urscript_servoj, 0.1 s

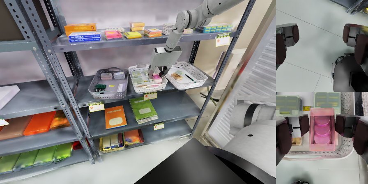R joints 59 73 76 86 -12 30 6, 629 -561 93, 47 -17 -86, -37 -93 -2, 57. L joints 30 52 98 107 -58 -138 150, 451 435 -68, 28 -2 -96, 1 -100 3, 102. Torso joints 169. Base. Head -33 38. Camera 46 -33 545, 67 -42 -61, -54 -84 -1
servoj([1.0370, 1.2766, 1.3328, 1.5064, -0.2027, 0.5205, 0.1091]) # right
rq_move(112) # right
servoj([0.5300, 0.9023, 1.7093, 1.8657, -1.0118, -2.4135, 2.6159]) # left
rq_move(0) # left
set_torso([0.169])
set_base([0.000, 0.000, 0.0000])
set_head([-0.5748, 0.6643])

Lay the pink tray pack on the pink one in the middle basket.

servoj([1.0284, 1.2716, 1.3305, 1.5238, -0.2064, 0.4960, 0.1103]) # right
rq_move(115) # right
set_base([0.000, 0.000, 0.0002])
set_head([-0.5724, 0.6647])
